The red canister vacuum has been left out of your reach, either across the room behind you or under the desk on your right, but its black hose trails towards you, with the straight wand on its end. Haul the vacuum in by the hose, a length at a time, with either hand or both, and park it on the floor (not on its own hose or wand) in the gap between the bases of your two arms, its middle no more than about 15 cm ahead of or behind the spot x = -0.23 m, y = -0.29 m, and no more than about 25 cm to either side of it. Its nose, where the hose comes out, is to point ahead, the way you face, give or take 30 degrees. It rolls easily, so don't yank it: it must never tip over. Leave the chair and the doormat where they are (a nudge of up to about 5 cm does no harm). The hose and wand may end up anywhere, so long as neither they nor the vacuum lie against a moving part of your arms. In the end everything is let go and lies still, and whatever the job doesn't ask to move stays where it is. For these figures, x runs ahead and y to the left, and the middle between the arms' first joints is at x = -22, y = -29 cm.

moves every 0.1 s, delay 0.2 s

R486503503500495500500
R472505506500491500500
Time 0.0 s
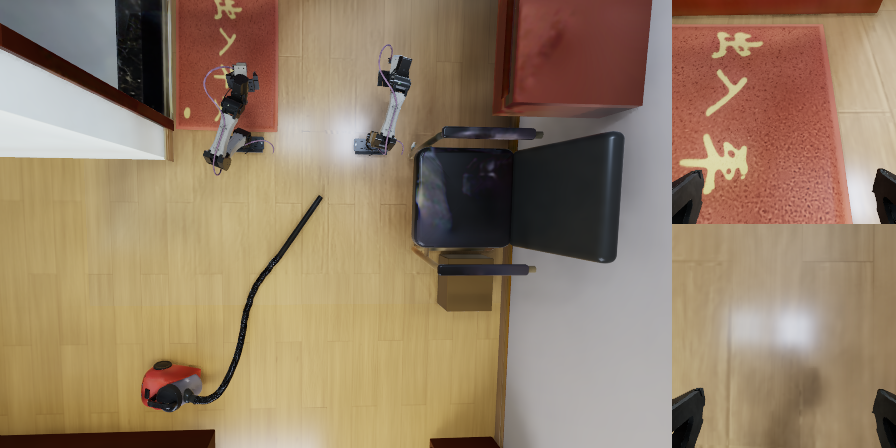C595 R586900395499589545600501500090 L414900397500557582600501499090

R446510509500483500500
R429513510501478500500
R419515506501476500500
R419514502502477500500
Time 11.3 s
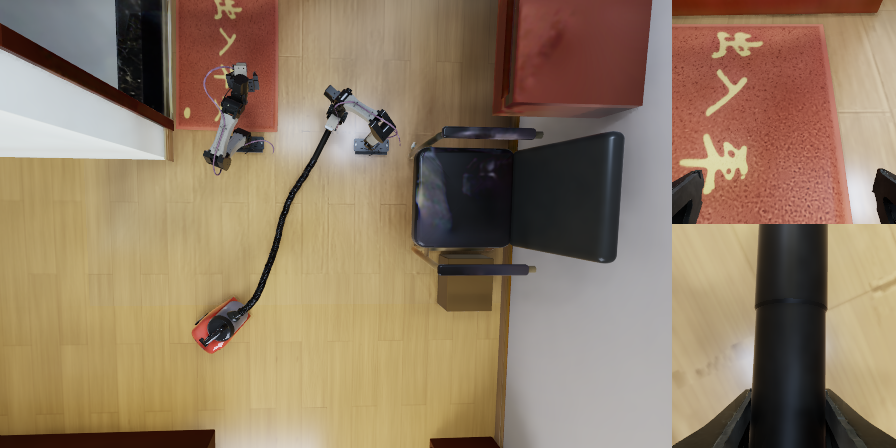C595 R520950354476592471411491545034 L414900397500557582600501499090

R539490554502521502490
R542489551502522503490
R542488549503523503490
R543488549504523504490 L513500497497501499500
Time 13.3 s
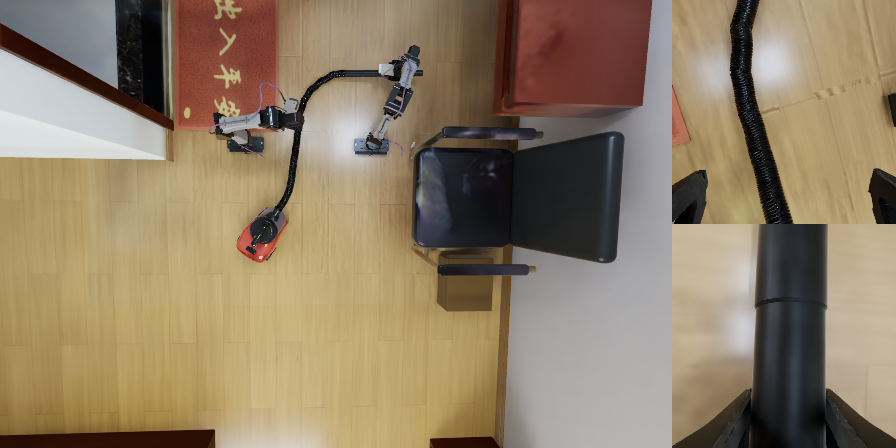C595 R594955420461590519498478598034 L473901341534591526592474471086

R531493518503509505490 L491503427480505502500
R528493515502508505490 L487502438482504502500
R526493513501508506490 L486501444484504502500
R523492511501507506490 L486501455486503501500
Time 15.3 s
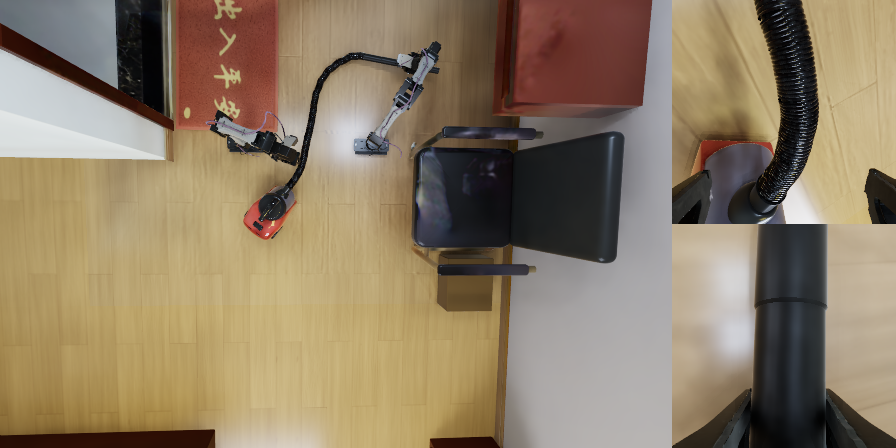C595 R616956432461587530515473595034 L467903296535592484586461467081

R497499500
R498500500
hold
hold
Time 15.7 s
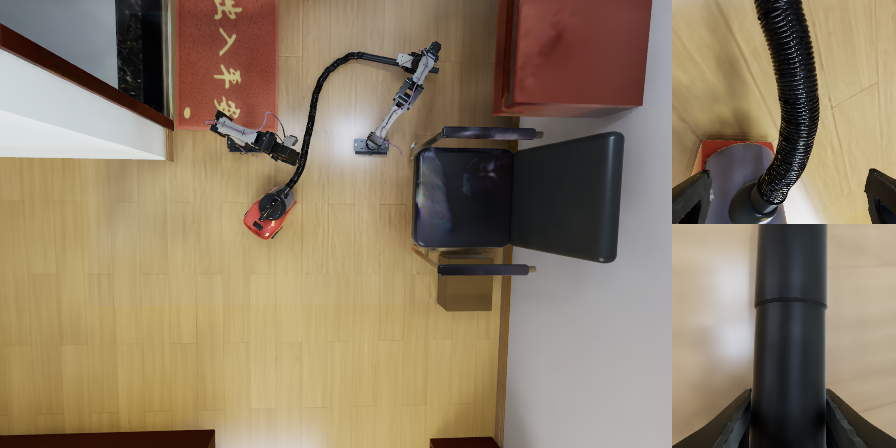C595 R616956432460586530515474595034 L467903296535592484586462467081

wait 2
L506507500502499502500
L513515499503497503500
L523531498504496506491
L532545496506495507491
L533549496505495504495
L532546497503496500500
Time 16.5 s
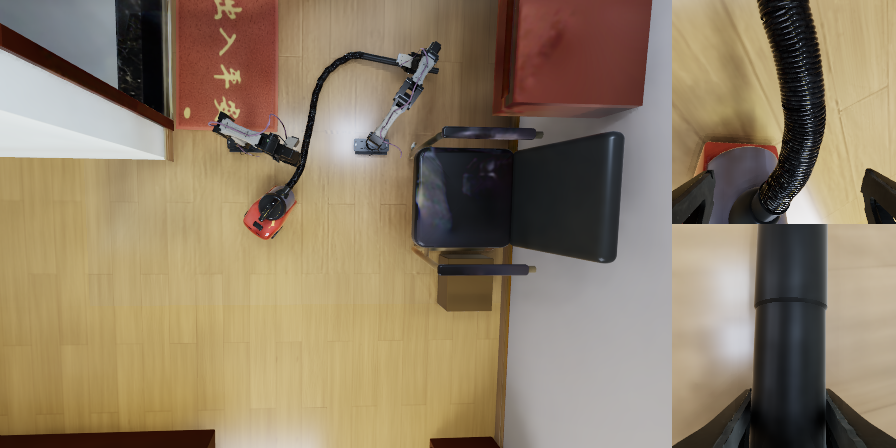C595 R616956432459586530516474595034 L469908295530594486589467467075

L527536498501497497500
L525529499500498495500
L523523499500498495500
L519520500501498496500
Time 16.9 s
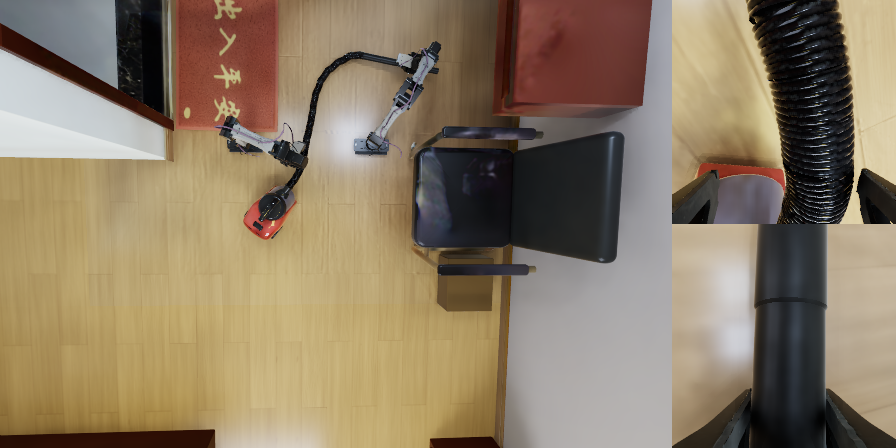C595 R616956432459586530516474595034 L475924293525596489591473468073

L516512501501498496460
L513507502501498497460
L510504503501498498460
L505505504502499500462
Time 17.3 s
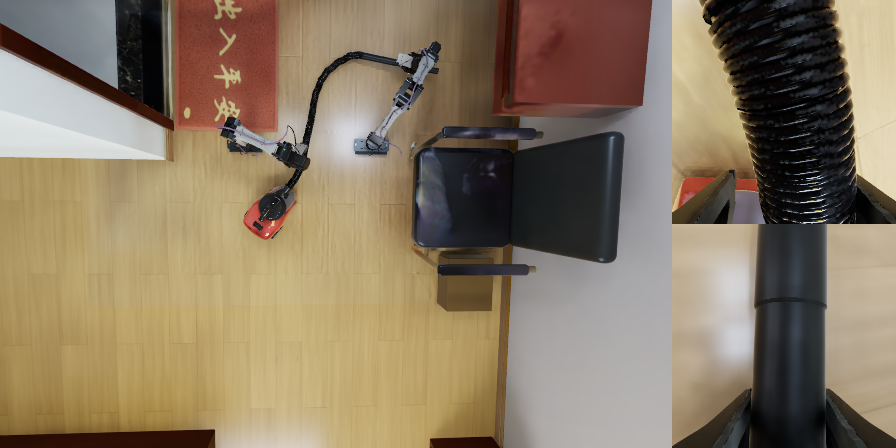C595 R616956432459586530516474595034 L477928293528595489590470469047

L503506505502499501464
L503506505502499501464
L503506505502499501464
L503505505
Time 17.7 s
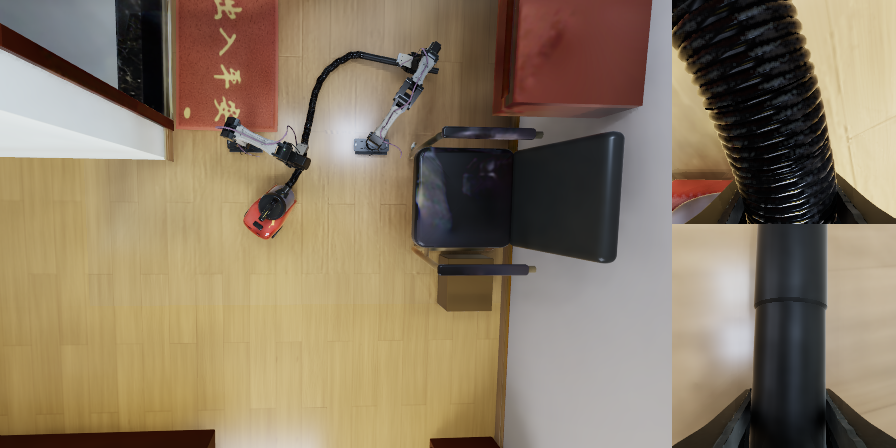C595 R616956432459586530516474595034 L479927292529595488590469470037

L502504504
L502502503
L501501502
L501501502
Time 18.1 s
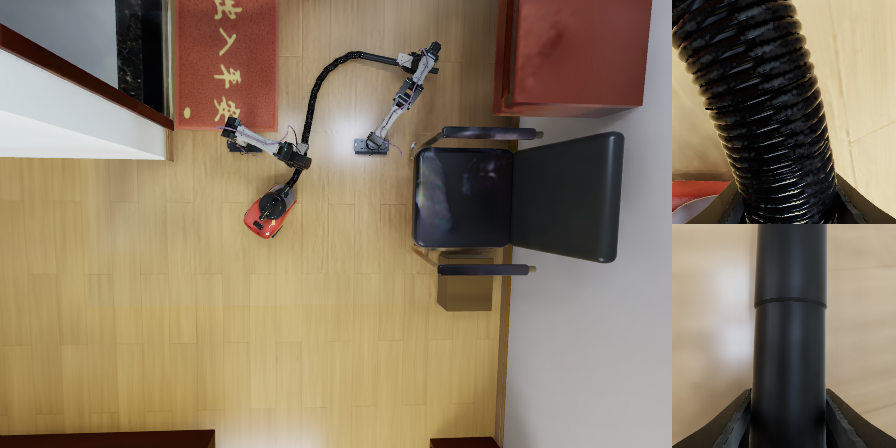C595 R616956432459586530516474595034 L479928293528595489591470470037

L501501502
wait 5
R501501501 L506500505
R503501501500501500490 L511500508
R505502503500502500490 L520499515
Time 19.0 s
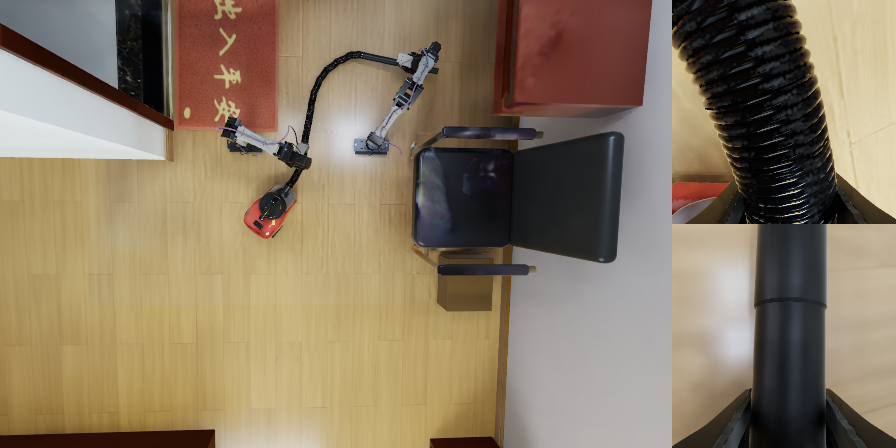C595 R616956432459586530516474595034 L479929293528595489590470470037

R506503503500503501490 L529496520500500498490
R509505504500505501490 L538494527500500497490
R511506504499507502490 L543494533500500496490
R513506504499508502490 L545495537500501496490
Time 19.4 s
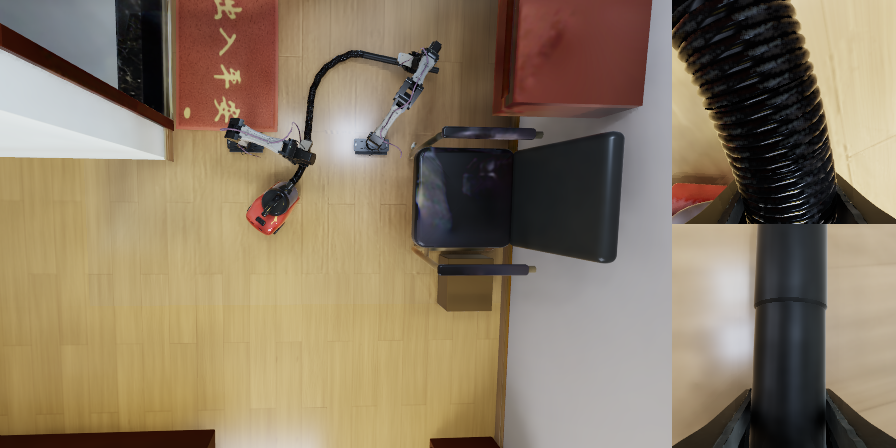C595 R616956433459586531517474595034 L485930299527596491591471471036

R514506505499508503490 L544495539500501496490
R513506504499507503490 L540495541500502496490
R513507503499507503490 L537495542500503496490
R512508501499507504490 L529496544500503497490
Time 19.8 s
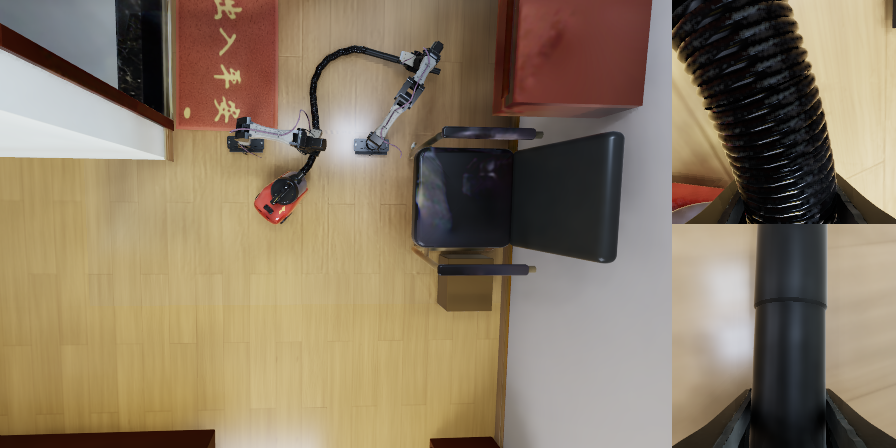C595 R620958436461586534523474594034 L498930312530595493592470474036

R511508500499507504490 L524497547500502498490
R511508500499507504490 L516497549500501498490
R510508500499507504490 L511497551501500499490
R510507499499506504490 L508497552501497499490
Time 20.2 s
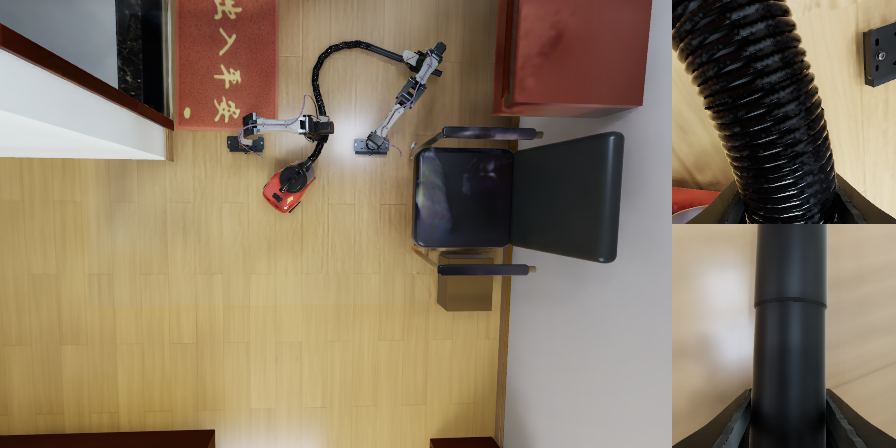C595 R624960437462585536531475592034 L507930329532595495591468476036

R509507499499506504490 L507498553502495499490
R509508498499505504490 L506498554502493499490
R508508497499505504490 L506498556502491499490
R508509496499505504490 L506498558503489500490
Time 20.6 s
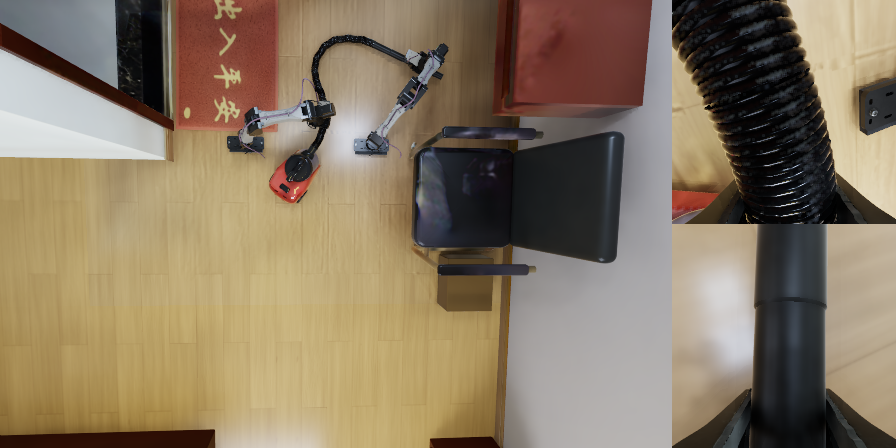C595 R628962437463584539539476589034 L509929349532595499593468482036

R509510495499505505490 L506498560503488500490
R509511494499505505490 L498499560503488500490
R509512493499505505490 L489499559503488501490
R508511492499505504490 L478499553503489502490
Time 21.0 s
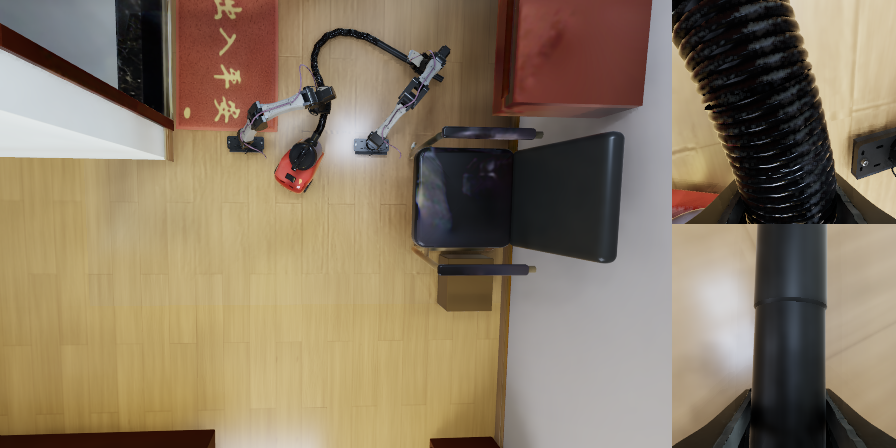C595 R631964437463583541545478587034 L509929365531595503595469492036

R506510492499504504490 L473499546503490503490
R504511491498503504490 L470500537502492503490
R502513489498502505490 L468500531502492503490
R501514489498502505490 L467499525501493503490
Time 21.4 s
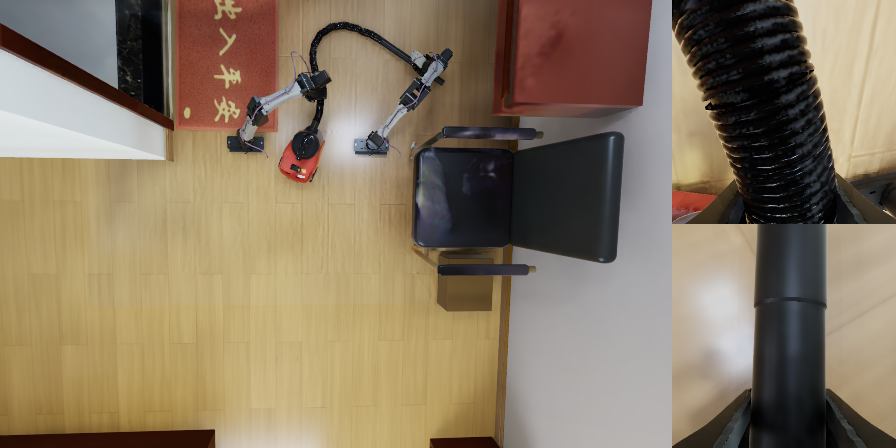C595 R635966436463582543550478584034 L503929382530595509595470504036

R500513489498502504490 L468495523502494502490
R500512489498501504490 L471494519502495502490
R499512489498501504490 L473494517502496502490
R500511490498501503490 L477494514502496502490
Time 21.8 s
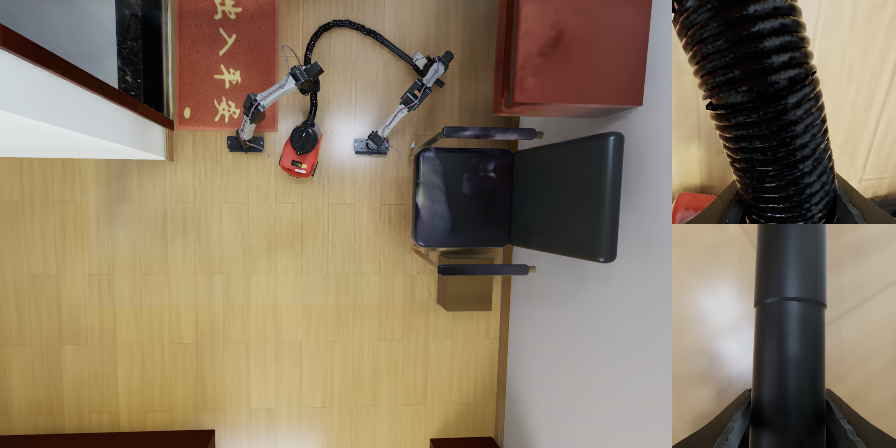C595 R636968435462582544554481582034 L493931391526596511596473512036

R500511490498501503490 L479494511502497502490
R499511490497501503490 L482495508501497501490
R499511490497500503490 L484495506
R498511490497500503490 L489495504
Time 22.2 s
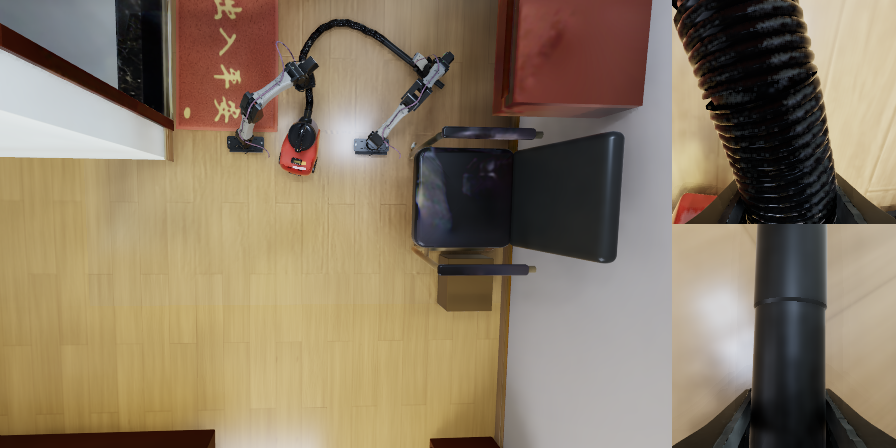C595 R637968435462581545555481581034 L488930394524596512596474514036

R499510491498500502490 L493494502
R499508492 L495494501
R499507492 L495494501
R499506492 L495494501
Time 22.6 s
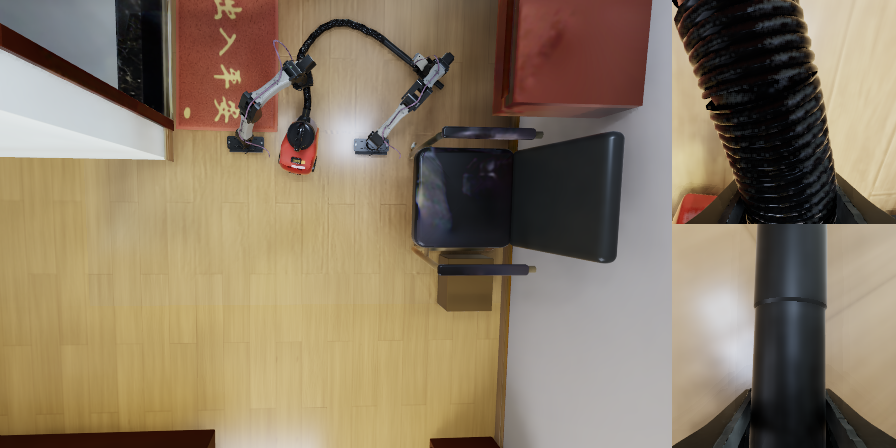C595 R637969434461581545555481581034 L486931396524596512596475515036

R499504494 L495494501
R499503496 L496494501
R499501498 L496495500
L497496499
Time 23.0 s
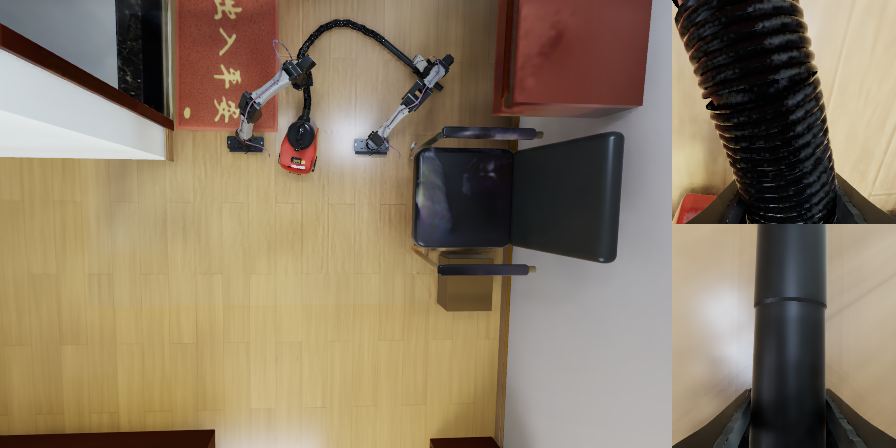C595 R637971433461581544556484581034 L485930396524596512595474515036

L498498499
hold
hold
hold
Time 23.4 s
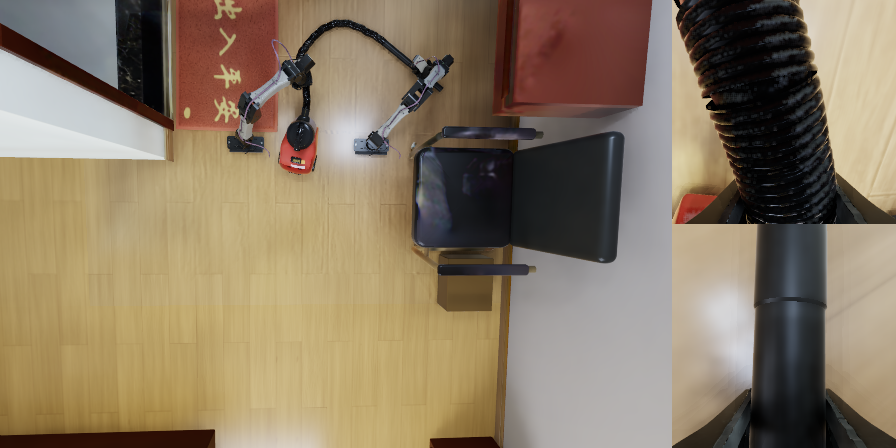C595 R637971432460581544556484581034 L485929396524596513595474515036

hold
hold
hold
hold
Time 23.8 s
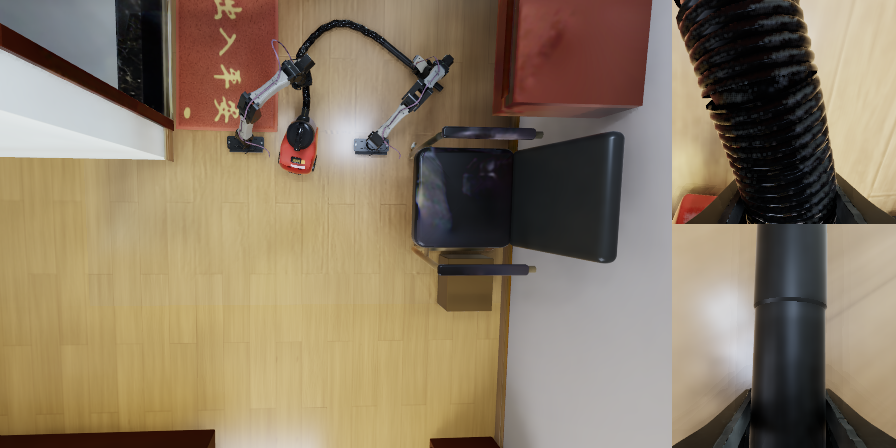C595 R637971432460581544556483581034 L485929396524596514595474515036

R500499500499500500540 L501500499500500500540
R500499500499500500540 L501500499500500500540
R500499500499500500538 L501500499500500500535
R500499501499500500506 L506497498
L506497497
R501499502 L506497497
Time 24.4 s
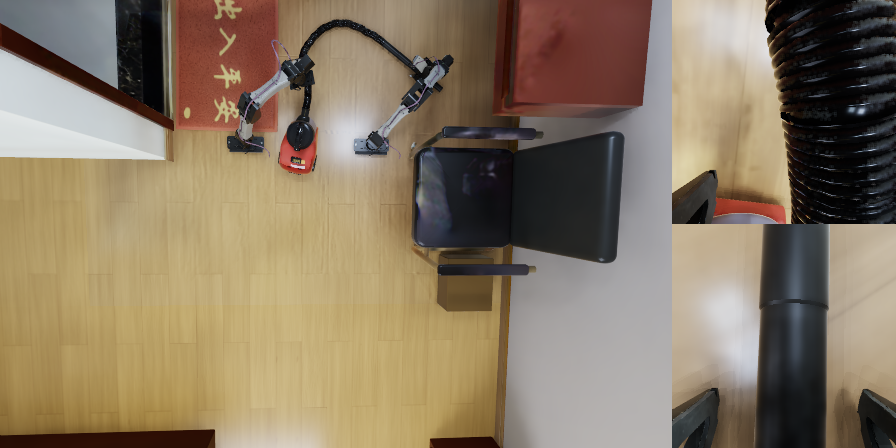C595 R637971432460581543555484582075 L483930397521597515596477516075

L506497497
L506497498
R505493494 L504486496
R512484489 L501475496
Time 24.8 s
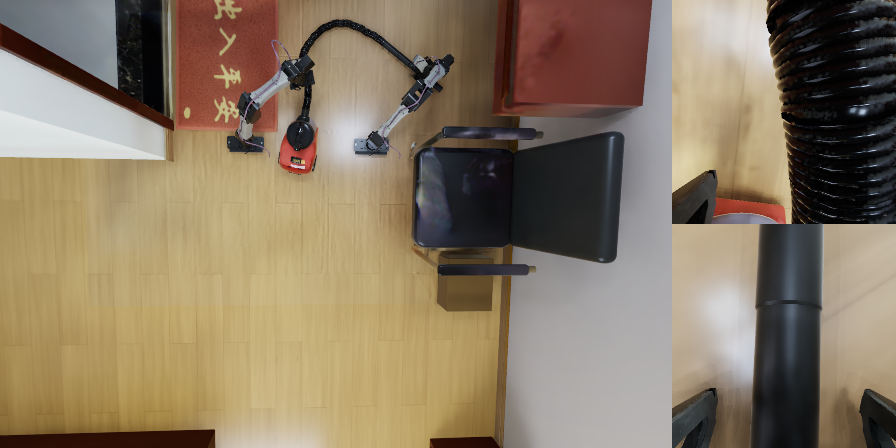C595 R637970432461581543555483582076 L483930396521597514596477516075

R514464479500501499500 L491456493
R514448470499502498500 L482444489501500498500
R502439466497506490500 L466444483502499499500
R492428469496508481500 L452446481504499499500
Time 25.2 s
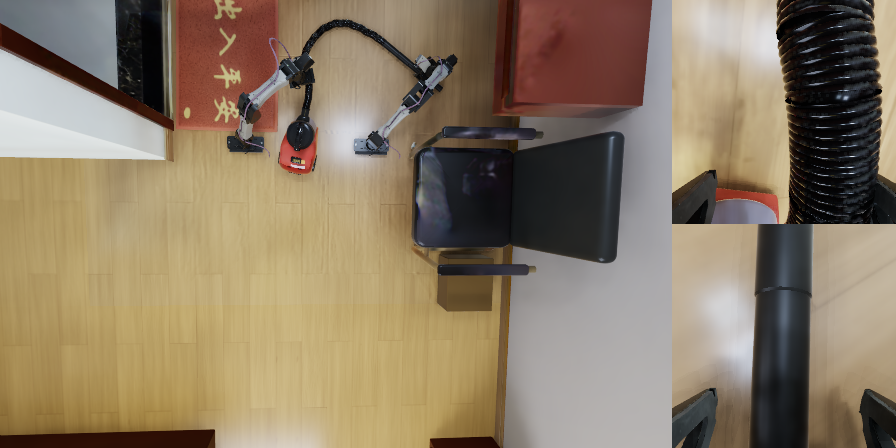C595 R640966429461582543556484581076 L484922396524596515595474515075

R484431475495512474500 L445455483506498499500
R484441485494514471500 L445466486507498500500
R487461490493516473500 L452483489507499501500
R491475491493518475500 L460492494507500502500
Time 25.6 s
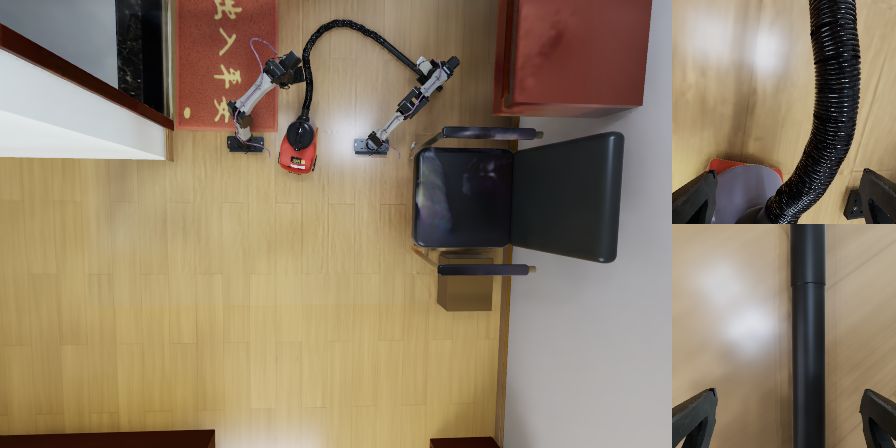C595 R636943418482590540559477578076 L469902390529593522593468517075

R497483492494518478500 L470497498506500502500
R499483493495517480500 L479496502506501501500
R502482496498514484500 L489498505505501501500
R502484497499512486500 L495500506504501501500
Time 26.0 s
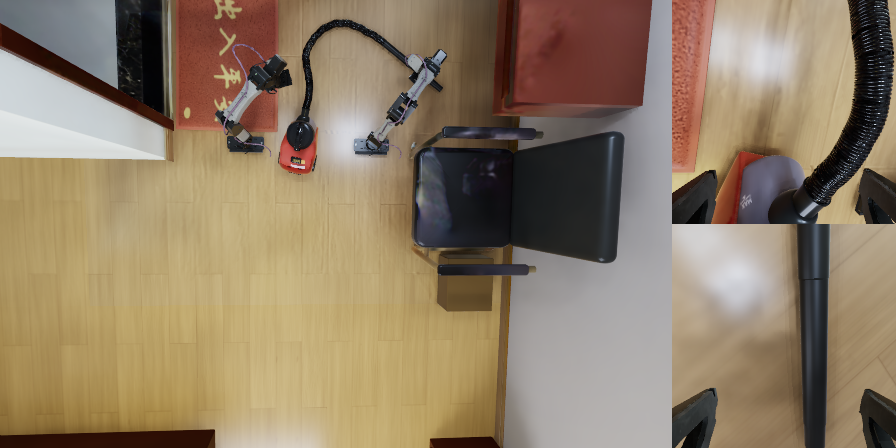C595 R631938415502594533561473574076 L458900387528593525593468518075

R503488497501509490500 L499501506504501501500
R504490499502507493500 L499501506504501501500
R504492500503505495500 L499500506504501501500
R503491502504503496500 L500499506504501500500
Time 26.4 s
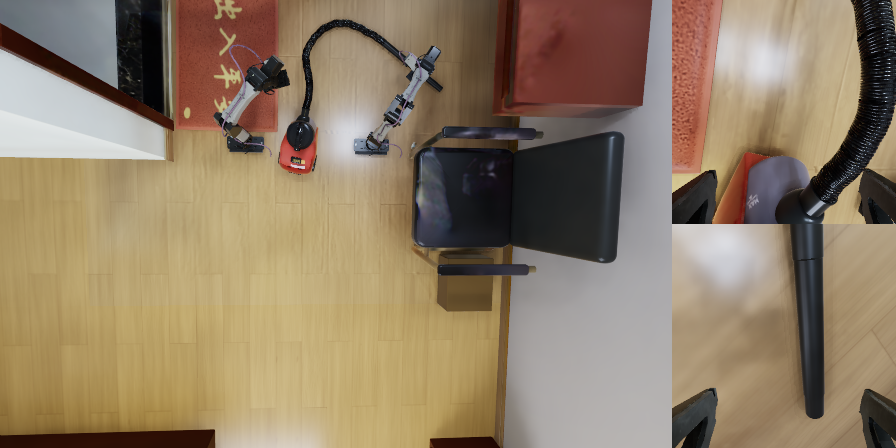C595 R630936414515595528564469570076 L456900386527593526593468517075

R502491503504502497500 L500498505503501500500
R501491503505502497500 L500499504
R501492503504501497500 L499499503
R500494503503501498500
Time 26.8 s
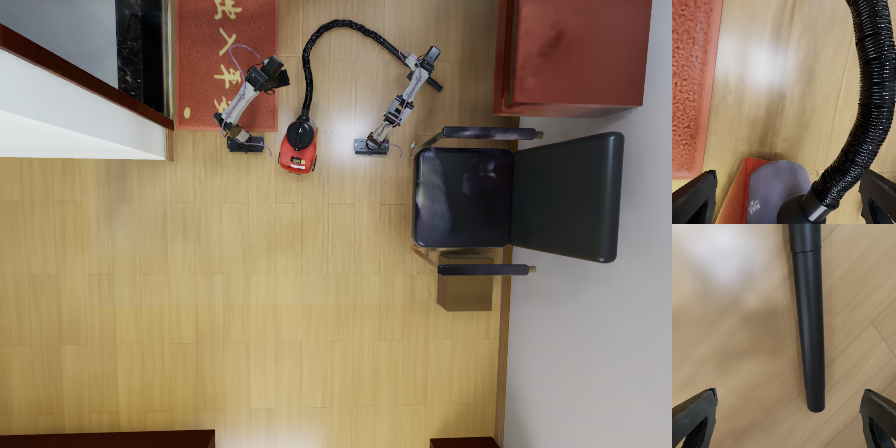C595 R631935414517595527566468569076 L456900387527592528593468516075

R500497503
hold
hold
hold
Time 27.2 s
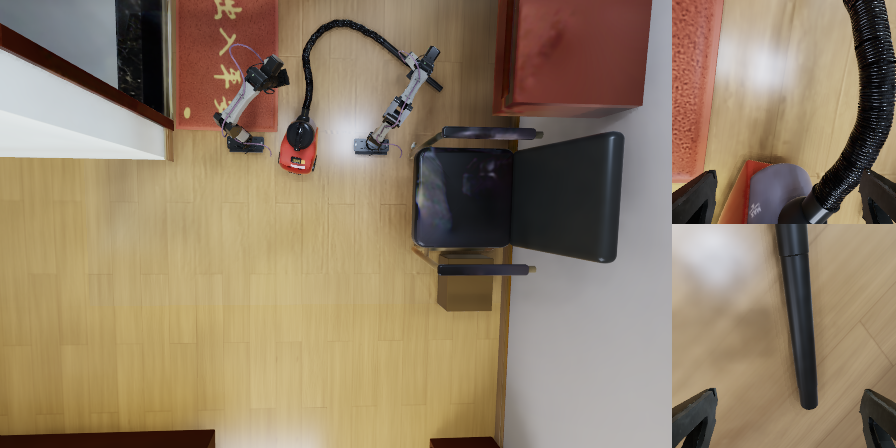C595 R631933415519593530566465567076 L456900388527592529593468515075

hold
R500502499
hold
hold
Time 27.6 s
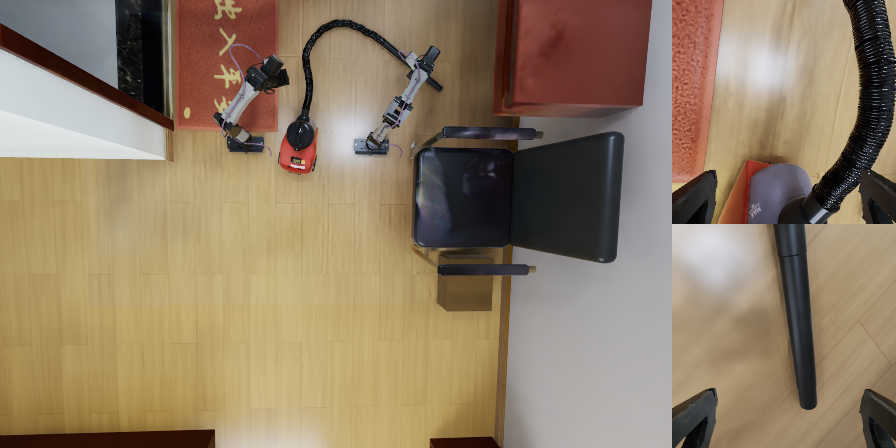C595 R631933415519593530566465567076 L456900388527592529593468515075

hold
hold
hold
hold
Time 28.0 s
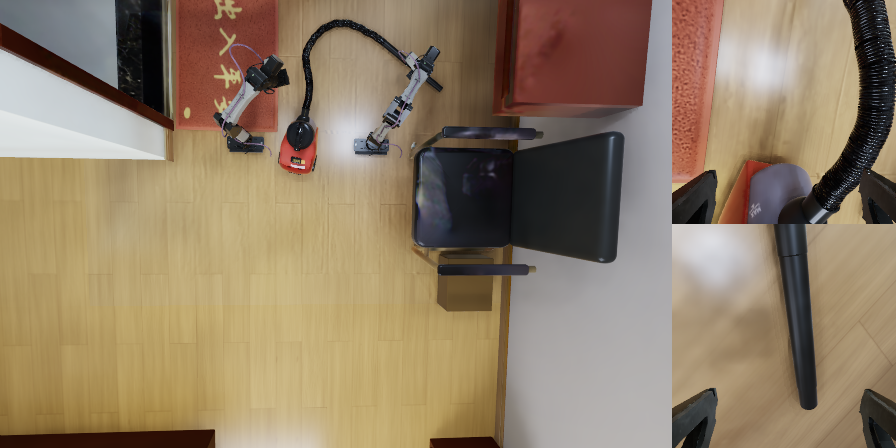C595 R631933415519593530566465567076 L456900388527592529593468515075

hold
hold
hold
hold
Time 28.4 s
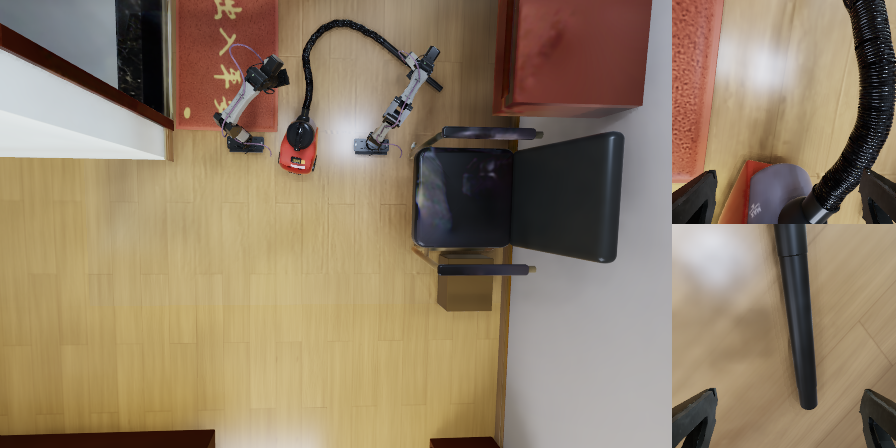C595 R631933415519593530566465567076 L456900388527592529593468515075

done
